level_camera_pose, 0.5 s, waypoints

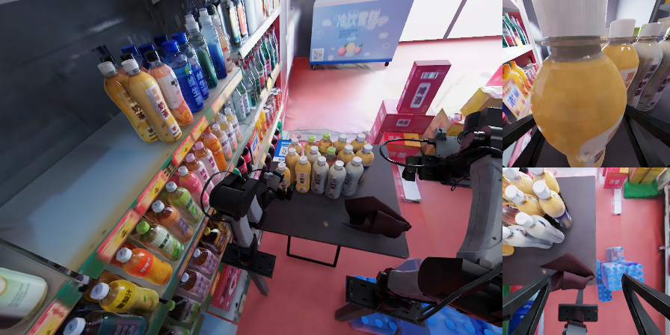R 432 495 346, 12 89 44, 96 1 -29, 98. L 48 679 527, 65 9 76, 76 -1 -65, 98. Camera 799, -11 74 67, 99 15 0
R608624336512589544596501471098 L512670382565509576576499435098

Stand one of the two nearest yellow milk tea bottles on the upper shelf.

L511669383563507578578500437098
